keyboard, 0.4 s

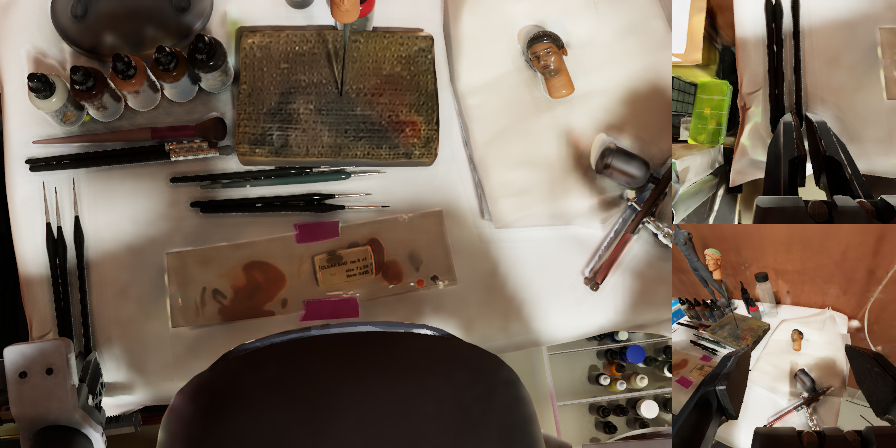R 281 521 109, -48 28 83, 87 8 48, 80. L -225 708 -7, -9 76 64, 99 1 13, 7. Camera 719, 0 99 16, 100 0 0

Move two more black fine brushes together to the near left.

L> z12
